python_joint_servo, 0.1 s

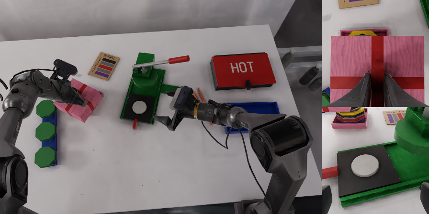R joints 23 114 -48 -64 -44 30, 368 -34 75, 42 78 -47, 88 -48 0, 95. L joints -2 100 -72 -18 48 41, 402 254 128, 33 -19 -92, -53 -85 -1, 12. Camera -3 0 860, 42 -3 -91, -7 -100 0
right.servo_j([0.395, 1.982, -0.846, -1.108, -0.763, 0.527])
right.gripper.move(0.095)
left.servo_j([-0.033, 1.738, -1.253, -0.316, 0.832, 0.723])
left.gripper.move(0.012)

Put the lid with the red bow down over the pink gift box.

right.gripper.move(0.096)
left.servo_j([-0.029, 1.760, -1.245, -0.361, 0.732, 0.762])
left.gripper.move(0.000)
